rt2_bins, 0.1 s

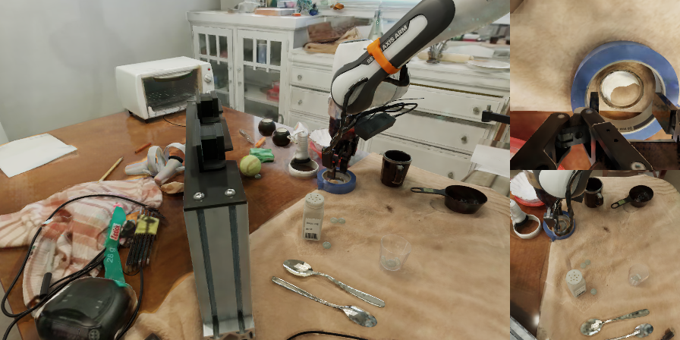R 586 -214 42, -1 1 -100, 27 96 0, 55. Camera 380 542 491, 46 -73 -51, -85 -53 -1

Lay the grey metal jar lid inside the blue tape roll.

0 126 129 142 128 128 128 96
